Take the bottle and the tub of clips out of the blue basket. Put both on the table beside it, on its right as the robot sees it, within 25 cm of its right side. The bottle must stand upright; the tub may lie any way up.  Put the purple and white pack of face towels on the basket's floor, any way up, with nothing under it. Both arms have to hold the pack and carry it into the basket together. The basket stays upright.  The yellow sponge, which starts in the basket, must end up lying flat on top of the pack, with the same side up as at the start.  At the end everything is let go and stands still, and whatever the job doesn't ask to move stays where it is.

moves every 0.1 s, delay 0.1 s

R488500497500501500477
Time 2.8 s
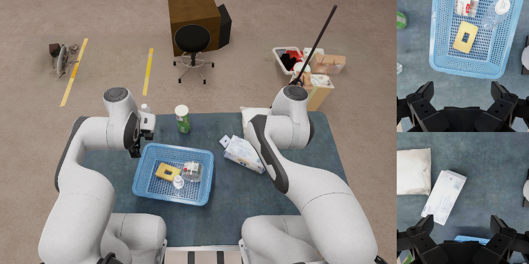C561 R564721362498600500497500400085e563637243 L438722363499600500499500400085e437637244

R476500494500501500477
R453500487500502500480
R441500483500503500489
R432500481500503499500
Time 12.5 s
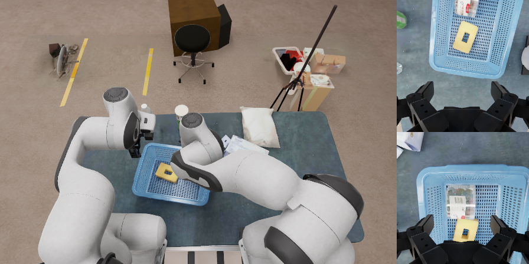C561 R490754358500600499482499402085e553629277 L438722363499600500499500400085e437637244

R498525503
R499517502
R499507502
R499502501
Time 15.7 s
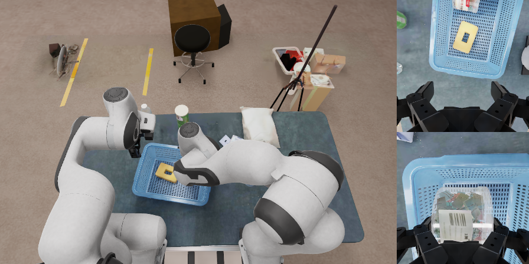C561 R491758359501600501481501402072e552630282 L439722363499600500496500400085e436637244

R550465492 L534512496500517500500
R561484490 L540521495500523499500
R567505489 L536542496500518499500
R565510491500499501490 L528556498500512499500
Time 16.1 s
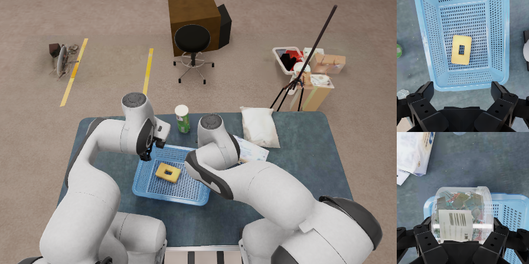C561 R515749355501600500481500402072e558631262 L454730361500600500468500405085e434636248

R549529494 L516566500500506500500
R536546496 L510565501
R515554499 L504559502
R505549502 L502556502
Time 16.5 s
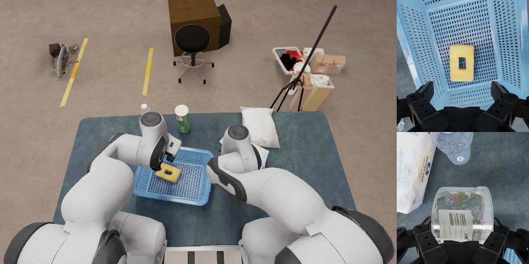C561 R531766352500600499482499402072e559631264 L459758360500600499463499407085e436631264

R499536505 L501545502
R500531502 L501536502
R501521502 L501522502
R500515501 L500516501
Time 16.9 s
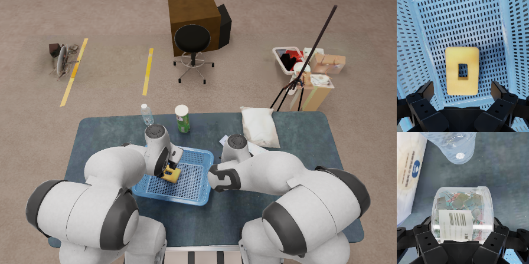C561 R531779353500600499482499402072e556629282 L459773361500600500463499407085e439629280

R500506502 L500507501
R500501502 L499502501
hold
hold
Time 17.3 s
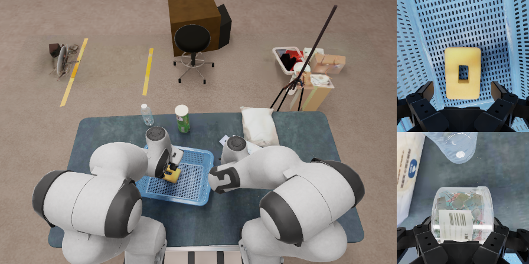C561 R531781353500600500482500402072e555629286 L459775361500600500463500407085e440629284

hold
hold
hold
hold
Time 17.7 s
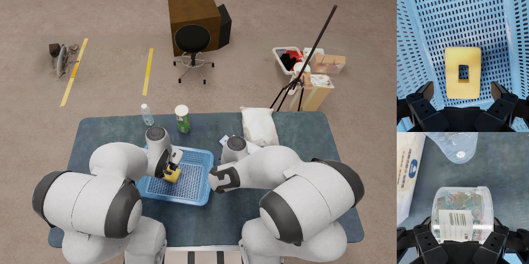C561 R531781353500600500482500402072e555629286 L459775361500600500463500407085e440629285

R500500500500500500514 L501509499
R500500500500500500513 L501517499
R500500500500500500513 L501529500
R500499499500500500508 L500533501
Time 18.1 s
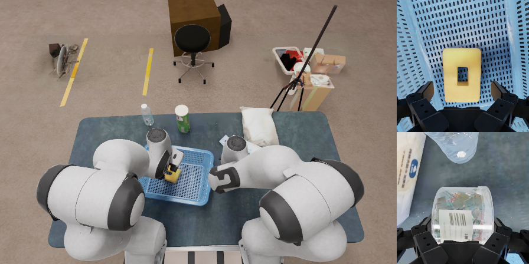C561 R531781353500600500482500402085e555629285 L459781360500600499463499407085e442630292

R499488499 L500529501
R500477499 L501524502
R503457500 L501515502
R507446501 L500511501
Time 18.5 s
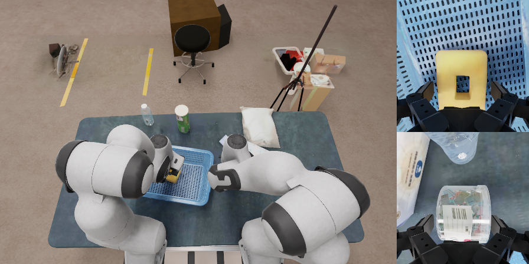C561 R532772354500600501482501402085e557630274 L459791360500600500463499407085e444632305

R520442507 L499505501500500500460
R530445511 L499501501500500500460
R547461518499493502485 L500500501500500500460
R554472522500486505485 L499500500500500500460
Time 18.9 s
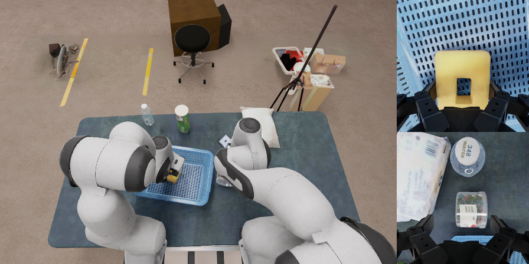C561 R544749359500600501486501401081e560632256 L459793361500600500463500407061e445633308

R559489524500487506489 L499500500500500500460
R560496525500489505500 L499500500500500500460
R558500526500489503500 L500500500500500500460
R558500527501490504500 L500500500500500500460
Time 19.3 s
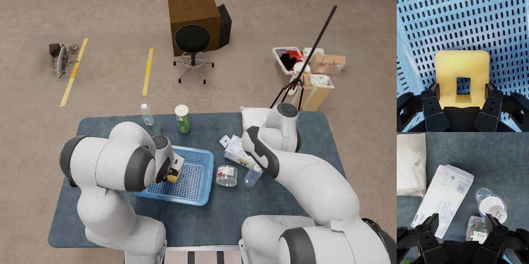C561 R570746369493600501504501400070e564630263 L459793361500600500463499407059e445633308

R559499526500490504500
R559500526500490504500
R558499527500490504500
R557499527501490505500
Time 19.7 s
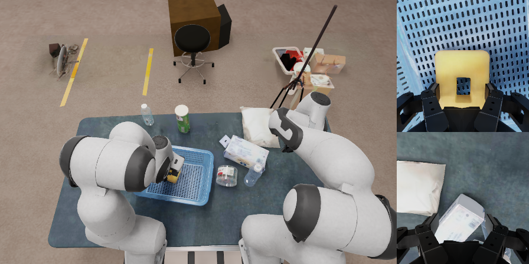C561 R596747380488599501518503402070e569629280 L459793361500600500463499407059e445633308

R551507524501490505500
R545517521500491504500
R525527514500495503500
R513530509
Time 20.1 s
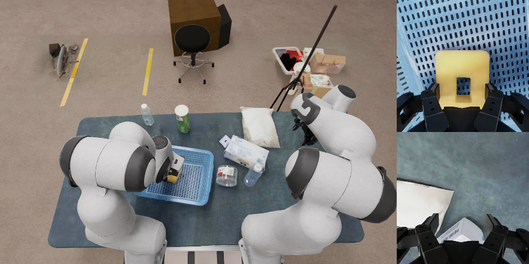C561 R615753389484599499529504404070e573631297 L459793361500600500463499407059e445633308

R502522503
R500515501
R499505501
hold
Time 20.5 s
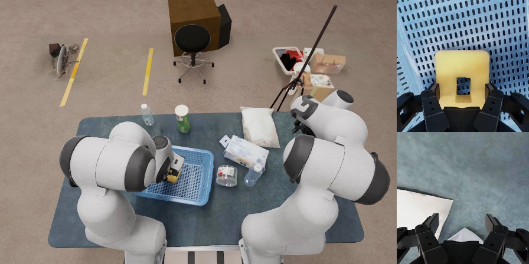C561 R616761389483599499529504404070e574634305 L459793361500600500463499407059e445633308

R498499501
R498499501
R498499501
hold
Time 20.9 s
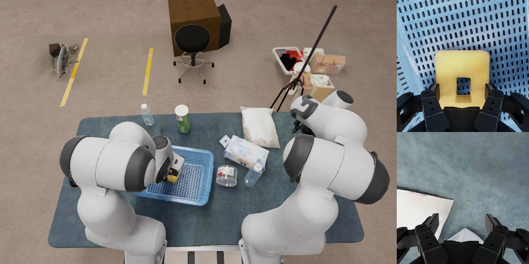C561 R616761389483599500529505404070e574634305 L459793361500600500463499407059e445633308

hold
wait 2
L500490500
L500480500
L501461499
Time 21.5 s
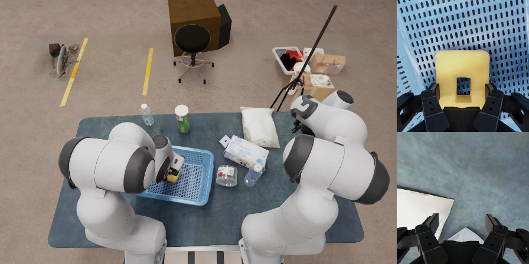C561 R616760389483598500529505404070e574634305 L459789361500600500463500407059e443632301

L502450499
L512442501
L521441503
L537450506
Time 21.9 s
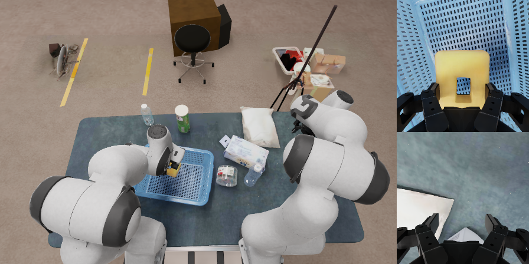C561 R616760389483598500529505404070e574634305 L464766362500600500463500407059e440629278

L545459509500501500490
L556476512
L559486514499502501490
L562497515
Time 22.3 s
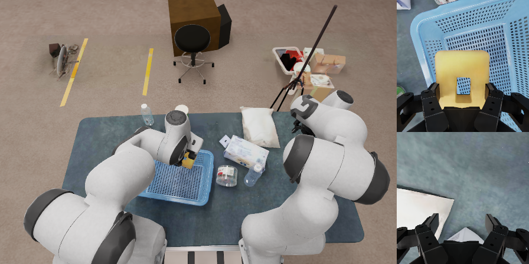C561 R616760389483598500529505404070e574634305 L486753366500600500460501408059e441629275

L562500516499501501490
L561500516500502500490
L561500516
L561500516500501501490
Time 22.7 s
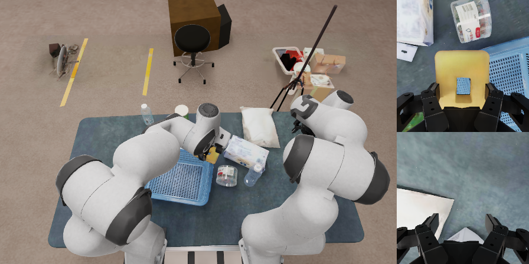C561 R616760389483598500529505404070e574634305 L513753372501600500458500409059e449630291

L562501516
L563500516500501501490
L562500517500502501490
L559504516500502501490
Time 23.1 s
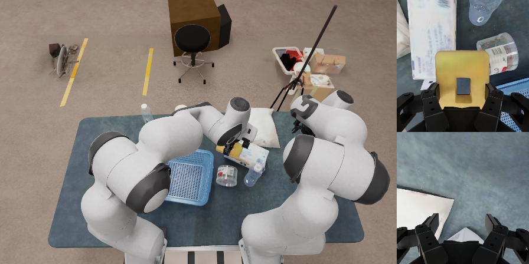C561 R616760389483598500529505404070e574634305 L540753377501600499455500411059e459636308

L557507516500502501490
L541521512
L527531509
L509534506
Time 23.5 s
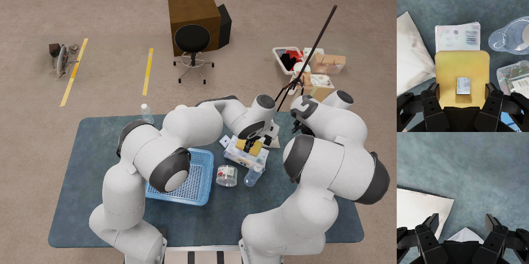C561 R616760389483598500529505404070e574634305 L558761381500600499453499412059e469645320

L504529505
L500518503
L500513502
L500506501
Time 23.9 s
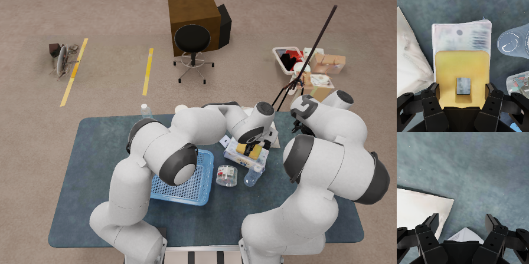C561 R616760389483598500529505404070e574634305 L559770382500600499453499412059e472650324

L500502501
hold
hold
L500500501501499500526
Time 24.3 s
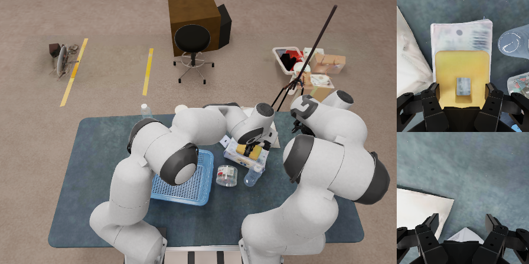C561 R616760389483598500529505404070e574634305 L559771382500600499453499412059e473650325

L500500501501500500526
L500500501501500500526
L500500501500500500519
L500499500500500500510
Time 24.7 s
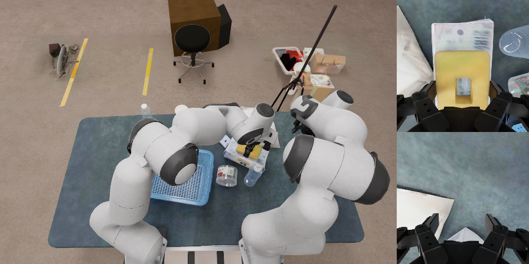C561 R616760389483598500529505404070e574634305 L559771382500600500454500411084e473650324

hold
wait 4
L500490500
L500480500
L491462500500500500485
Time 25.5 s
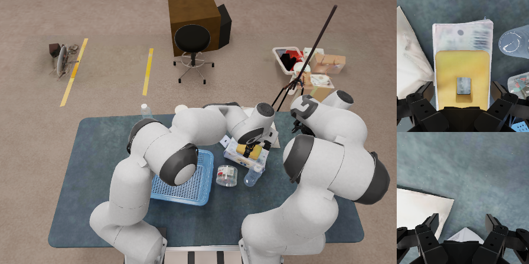C561 R616760389483598500529505404070e574633305 L559767382500600500453500411085e471648322

L482454500500499500485
R499489499 L477467500496487500489
R498479499 L479485499492475500500
R481469493 L479500500491472501500
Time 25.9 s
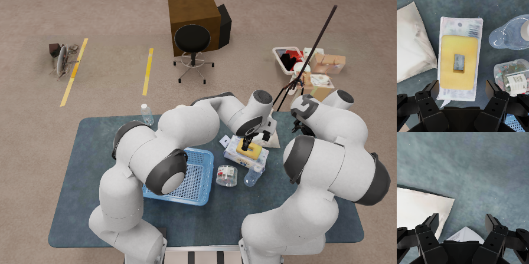C561 R615757389482598500529506404070e573632300 L551753382500600494472495404070e465641316

R465468489 L476499501492473501500
R446483483 L475498500492473501500
R441497480 L475501499492473500500
R448518482 L479509500494477500500
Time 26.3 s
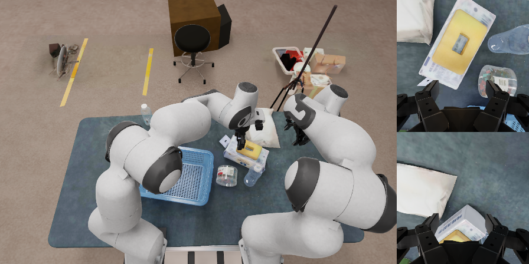C561 R595748383482598500529505404070e570629288 L540753382503598483513482402070e462640316

R457528487 L482511500495481500500
R476533493 L487520499498490500500
R488533497 L489527500
R499524501 L494525500
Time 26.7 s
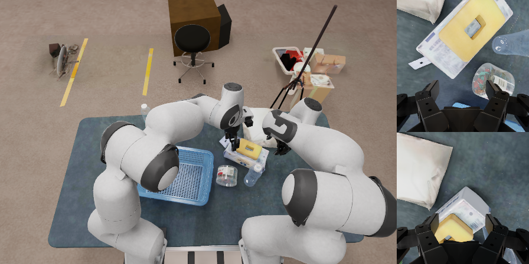C561 R583759379483598500529505404070e569629285 L534759382506598479529478407070e460640317

R500517502 L498517502
R500506502 L500505502
hold
hold
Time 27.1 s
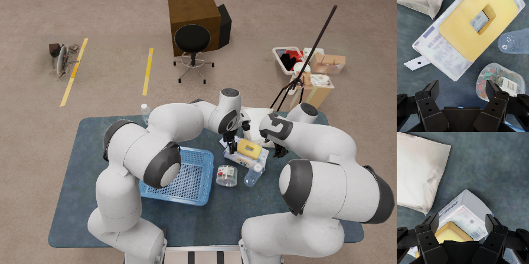C561 R582765379483598500529505404070e568630292 L533764382507598479529478407070e461642319

hold
R500513501 L500514502
R500526501 L500528502
R500538501 L500538501
R500538502 L501536501
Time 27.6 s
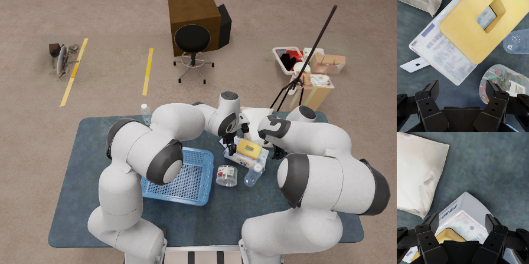C561 R582774379483599499529505404070e568631298 L533774382507598479529478407070e463644323

R499526502 L501524501
R499517502 L500516501
R499505502500499500461 L500506501500500500461
R500501501500499500461 L500500501500500500461
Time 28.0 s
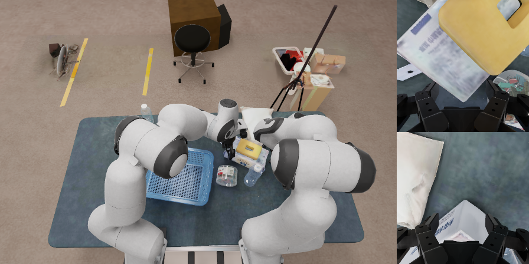C561 R582782379483599500529505405067e568634307 L533782382507598479529478407066e465648327

R500499501500500500464 L500498501500500500465
R500500500500500500473 L500499500500500500475
R499500500500500500482 L501500499500500500485
R497501499499500500490 L503500499500500500494
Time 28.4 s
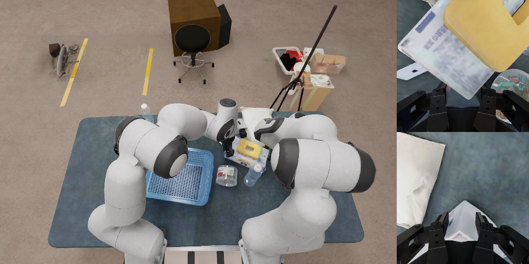C561 R583781380483599501529506405033e568634307 L532782383506598480529479407031e465648327

R495501498 L505500498
R495501499 L505500498
R495501499 L505500498
R495501499 L505500498
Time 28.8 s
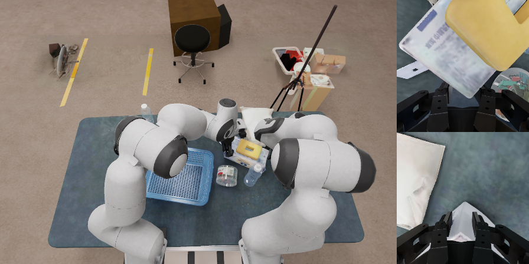C561 R584781380483599500529505405031e568633305 L531782383506598479529479407031e464647326

R495501499 L505500498
R495501499 L505500498
R495501499 L505500498
R495501499 L505500498
R495501499 L505500498
R495492499 L505491498
R495483499 L505482498
R495465500 L506464499
R495455499 L506454499
R495446498 L506445498
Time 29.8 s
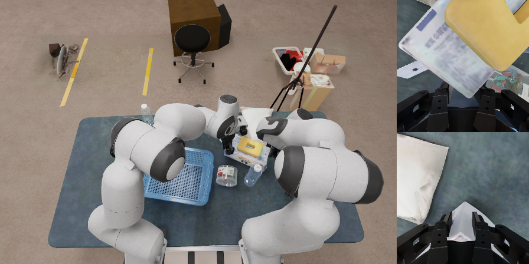C561 R583770380483599500529505405031e568631296 L531770383505598480529479407031e462643321

R495442498 L506441498
R494440499 L504439498
R492440499 L502439498
R479447496 L490446494
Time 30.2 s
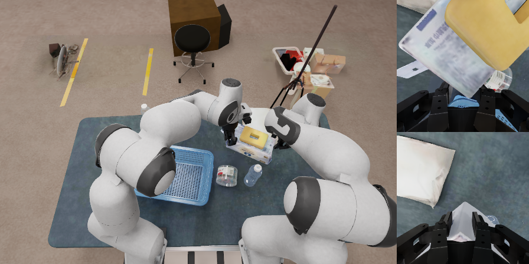C561 R583745380483599500529505405031e568629276 L531745383505598480529479407031e456636310

R468451493 L479450491
R452467492500496501500 L462466484499495499500
R444479493500493501500 L455478479500492498500
R438494492499493501500 L450494477500492498500
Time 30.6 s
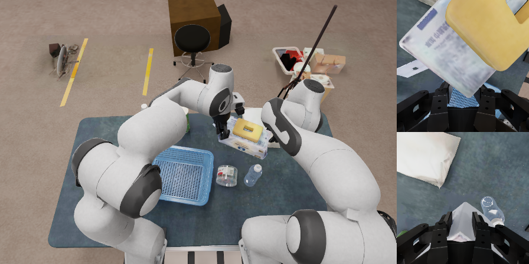C561 R567729377483599499535505406031e567630264 L515729377506598479535478409031e449631295

R438498491500494500500 L449498478501494498500
R438499490500495501500 L450499480500495498500
R438499490500495501500 L450499480501494498500
R438500491500495501500 L450499480501494499500
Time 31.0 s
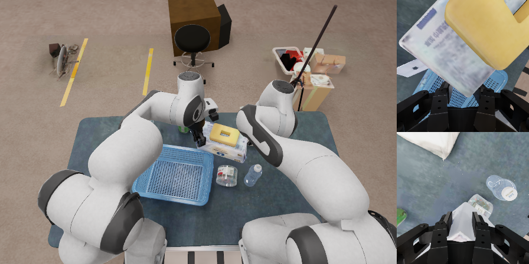C561 R543729373484599497544504410031e566631261 L490729369508598480543478412031e441629277

R437500491500495501500 L450499480501494499500
R437500491500495501500 L450498480500495499500
R437499492500495501500 L450498481500495498500
R437502493500494501500 L451502480501494499500
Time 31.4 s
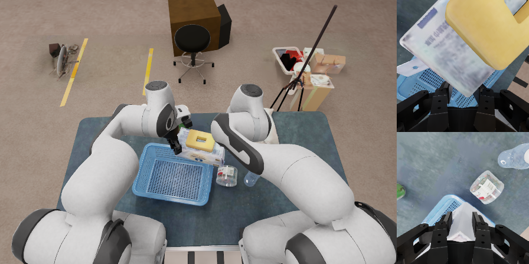C561 R518729369485599496551504414031e565630264 L467729361510598480550478416031e436631261

R437506493500493501500 L451506479501492499500
R445523493500496501500 L459522483501495499500
R453537494500498501500 L466536488500498499500
R472550497 L485550495
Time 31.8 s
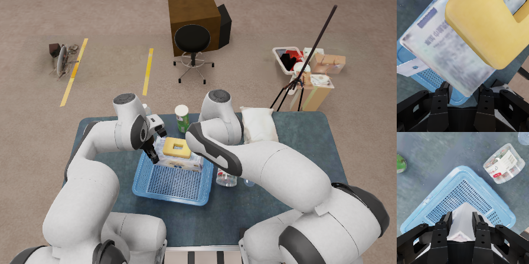C561 R497738365485599494558504418031e560629273 L447738353512598482557478421031e435634253

R484553500 L496554499
R493544501 L504546502
R493536501 L505537502
R493522501 L505523502
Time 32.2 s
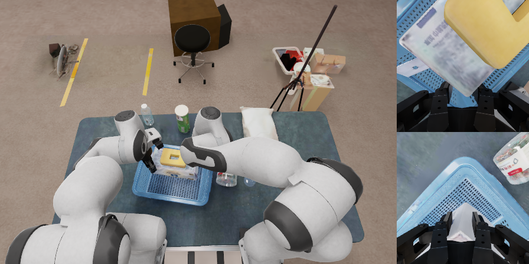C561 R495758365485599494558504418031e555629285 L444758352511598481557478421031e436631263

R493515501 L505516502
R493505500 L505506501
R493499500 L505500501
R494497500 L505498501
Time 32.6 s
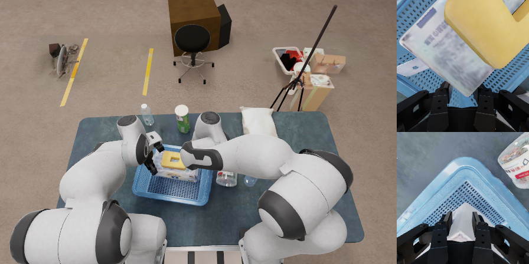C561 R495763365485599494558504418031e553630290 L444762352511598482557479421031e436630268

R494497500 L505498501
R494498499 L505499500
R494498499 L505499500
R494498499 L505499500
R494498500 L505498500
R494498500 L505498501
R494498500 L505498501
R494498500 L505498501
R494498500 L505498500
R494498500 L505499500
R494506500 L505507500
R494515500 L505516500
R494527500 L505528501
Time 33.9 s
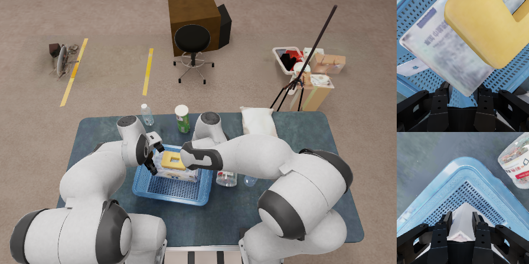C561 R495765365485599494558504418031e552631292 L444765352511598482557478421031e436629272

R494532501 L505533502
R493528501 L505529502
R493522501 L505523502
R493513501 L504514501
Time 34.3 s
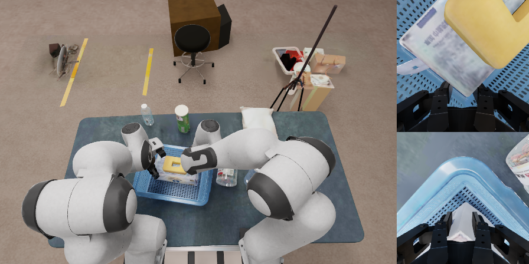C561 R495778365485599494558504418031e549633301 L444777352511598481557478421031e437629285

R493509500 L504510501
R493503500 L504504501
R493500500 L505501501
R493499500 L505500501
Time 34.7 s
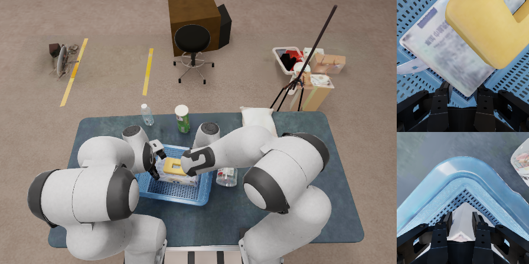C561 R495780365485599494558504418031e548634304 L444780352512598482557478420031e437629289

R493499500 L505500501
R493499500 L505500501
R493499500 L505500501
R493499500 L505500501
R493499500 L505500501
R493499500 L505500501
R493499500 L505500501
R493499500 L505500501
R493499500 L505500501
R493499500 L505500501
R495499500500500501523 L503500501500500499523
R497499500500500501523 L502500500500500499523
R497499500500500501520 L501499500500500499519
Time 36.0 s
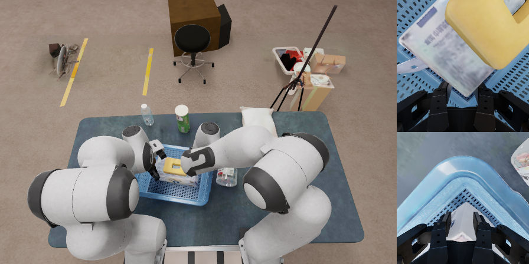C561 R495780365484599494558504418043e548634304 L445780352512598482556478420044e437629289

R499499501500501501511 L500498501500500500510
R500488501 L500487500
R500477501 L500477500
R501456500 L499456499
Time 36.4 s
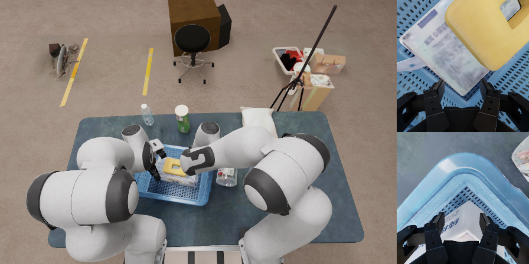C561 R494776365483598494557505418054e550633299 L445776353513598482556478420054e437629282

R502445499 L498445499
R509442497 L492440496
R515445495 L487445493
R520460493 L482459490
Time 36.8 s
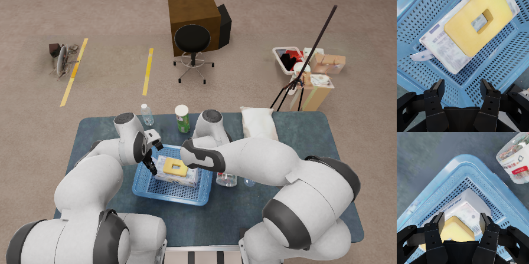C561 R496752364483598494557505418054e557629281 L442752352513598482556478420054e436632260

R520469492 L481468491
R516483494 L484481493
R512488497 L488487495
R506495499 L495495497
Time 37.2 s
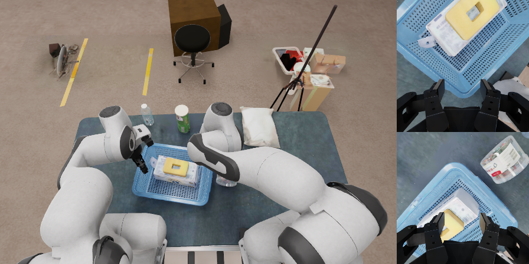C561 R502743361483598494557505418054e562629270 L436743349513598482556478420054e436635250

R503499500 L498498498
hold
hold
hold
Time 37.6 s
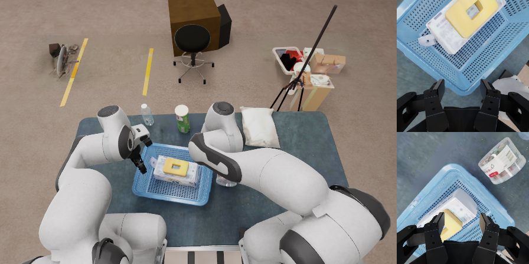C561 R503742361483598494557505418054e562629269 L436742349512598482556478420054e436635249

hold
hold
hold
hold
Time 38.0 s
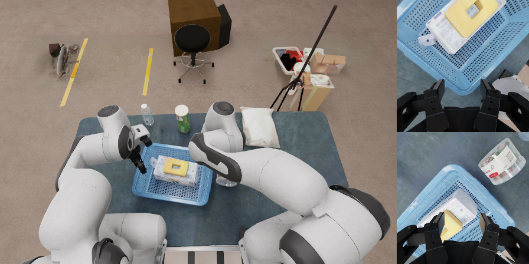C561 R503742361483598494557505418054e562629269 L436742349512598482556478420054e436635249

hold
hold
hold
hold
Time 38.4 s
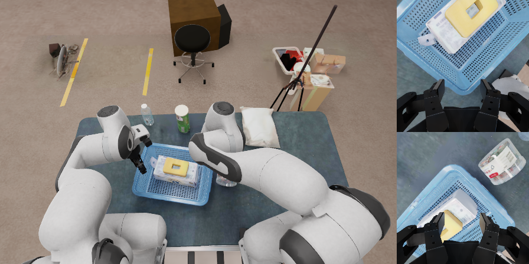C561 R503742361483598494557505418054e562629269 L436742349512598482556478420054e437635249

hold
hold
hold
